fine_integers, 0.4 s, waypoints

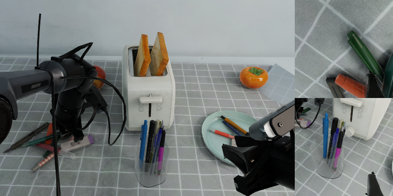R 260 -130 195, 71 44 -55, 53 -84 2, 25. L 442 232 19, 8 35 -93, -80 -53 -27, 27. Camera 16 29 525, 74 -3 -67, -1 -100 3
25985,-13012,19536,-24585,-7249,-13372,2536,44205,23191,1856,-24717,12726,1328,2663

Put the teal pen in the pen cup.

26002,-13014,19544,-24586,-7245,-13370,2619,44178,23149,1698,-24716,12735,1303,1567
